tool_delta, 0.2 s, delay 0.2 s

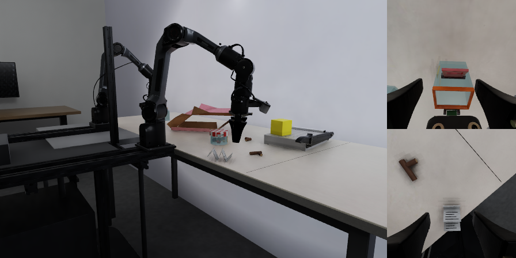R 143 184 867, -8 100 1, -20 0 -98, 70. L -258 211 1622, -13 97 21, -79 2 -62, 85. Camera 271, 0 18 98, 100 1 0

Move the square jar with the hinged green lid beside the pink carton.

R500500500500500500500 L495508514497498500499
